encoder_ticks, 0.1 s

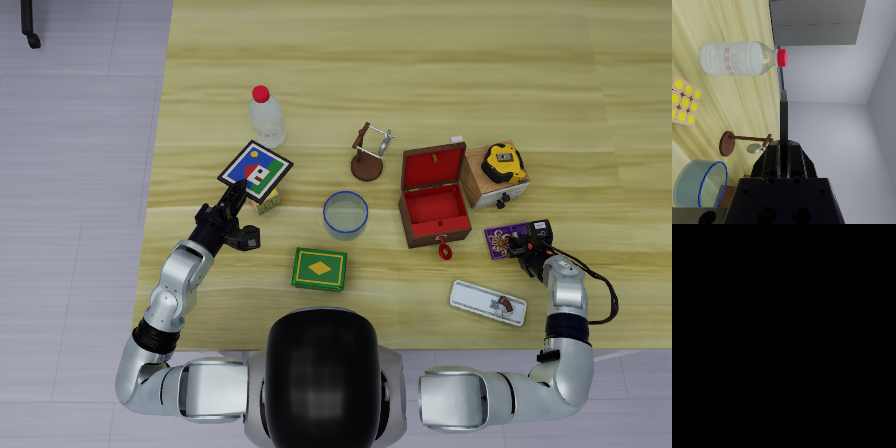R joints -5 -67 7 17 51 33 26, 309 -343 23, 69 15 -70, -20 98 1, 20. L joints -2 47 1 -39 37 4 -39, 319 160 192, 91 -38 -17, 16 -7 98, 6. Camera -32 7 975, 35 0 -94, 4 -100 2
1995,1284,2128,2245,2623,2426,2346,20,2025,2583,2065,1604,2472,2094,1609,6

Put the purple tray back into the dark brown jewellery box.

1996,1285,2132,2247,2618,2420,2350,18,2025,2583,2065,1604,2472,2094,1609,0
